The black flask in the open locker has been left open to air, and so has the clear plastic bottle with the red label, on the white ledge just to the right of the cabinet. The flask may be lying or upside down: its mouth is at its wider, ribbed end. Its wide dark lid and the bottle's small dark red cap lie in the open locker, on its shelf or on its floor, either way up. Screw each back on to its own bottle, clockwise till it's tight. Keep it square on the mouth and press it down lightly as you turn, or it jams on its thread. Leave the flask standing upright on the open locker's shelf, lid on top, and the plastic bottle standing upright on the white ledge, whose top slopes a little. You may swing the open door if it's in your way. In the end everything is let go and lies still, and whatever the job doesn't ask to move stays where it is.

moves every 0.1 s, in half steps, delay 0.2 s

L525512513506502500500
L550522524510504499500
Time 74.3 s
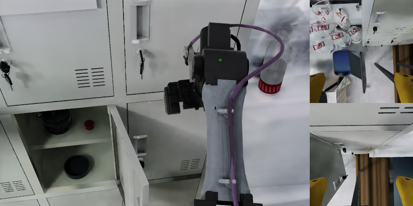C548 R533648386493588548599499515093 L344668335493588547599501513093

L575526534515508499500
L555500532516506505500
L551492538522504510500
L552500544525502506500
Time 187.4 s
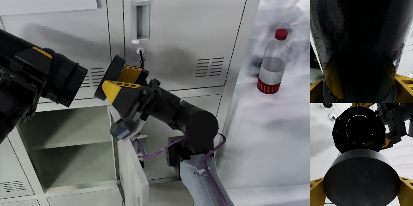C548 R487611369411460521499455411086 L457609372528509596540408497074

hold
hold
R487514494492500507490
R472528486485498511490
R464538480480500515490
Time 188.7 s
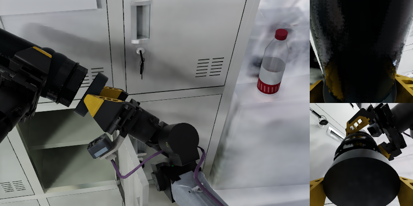C548 R477618364415454526507441419086 L457609372528509595540408497074

R491512497497506505490
R486512496497504503490
R491512499
R494514502
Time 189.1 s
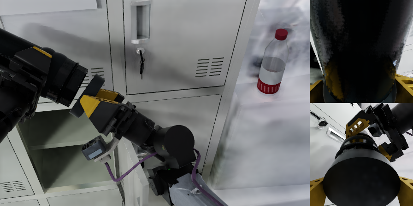C548 R476618364417452528508440421086 L457609372528509595540408497074

R499514503
R498512501
R497512499
R497512499
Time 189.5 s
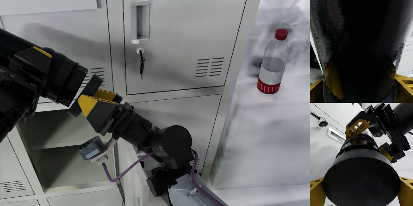C548 R475618364417452529508439421086 L457609372528509595540408497074

R497512499
R499512498
R499506498
hold
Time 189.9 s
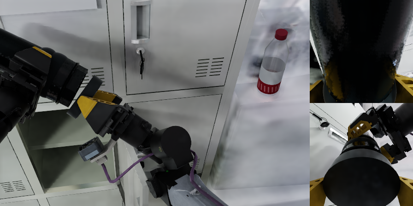C548 R475620364417452530507438422086 L457609372528509595540408497074

R501496496
R501496497
R501496497
R501496497
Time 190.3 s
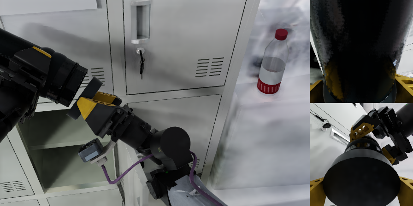C548 R474620364417453530506438422086 L457609372528509595540408497074

R501496497
R501496497
R501498497
R501498497
R494492496
R489488493
R486488496
R486486502
R490484509
R492482513
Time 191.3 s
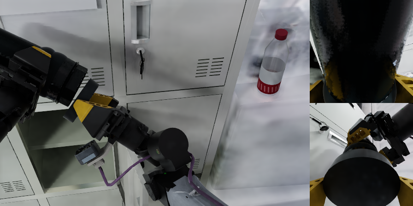C548 R473620363417452529508439421086 L457609372528509596540408497074

R497480516
R499480517
R504480518
R504480518
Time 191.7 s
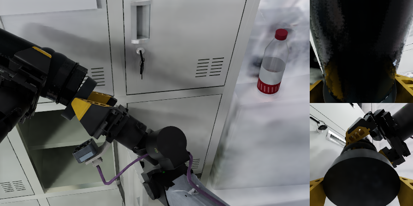C548 R472619363417452529508439421086 L457609372528509596540408497074

R503480516
R502482514
R497486511498492494490
R496486508499490492490
